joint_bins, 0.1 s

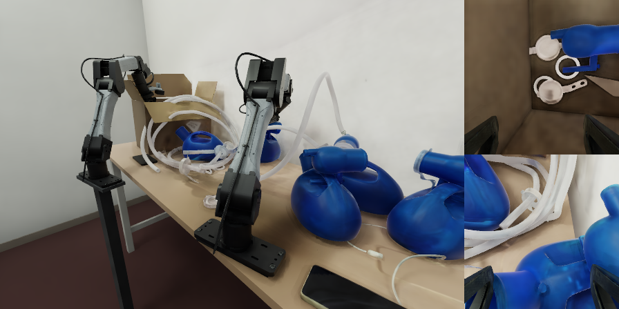R joints 13 132 124 -49 -41 -53, 518 -78 175, 26 73 -64, 96 -25 11, 82. L joints 32 122 134 -81 5 48, 413 546 230, 36 12 -93, -27 -94 -22, 71. Camera -312 -514 333, 78 54 -30, 57 -82 0

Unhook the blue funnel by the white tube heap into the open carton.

127 127 127 131 129 128 213 128 128 128 128 128 128 188
